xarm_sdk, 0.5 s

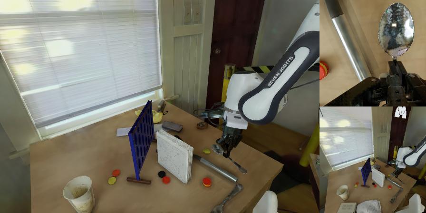R 436 -62 64, 4 11 -99, -59 -80 -11, 6. Camera 425 524 587, 41 -78 -47, -90 -44 -6
arm.set_servo_cartesian([436.4, -62.2, 63.7, -173.5, 1.8, -36.4])
arm.set_gripper_position(56)

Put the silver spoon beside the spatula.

arm.set_servo_cartesian([445.7, -57.8, 31.1, -171.9, 0.3, -25.6])
arm.set_gripper_position(0)
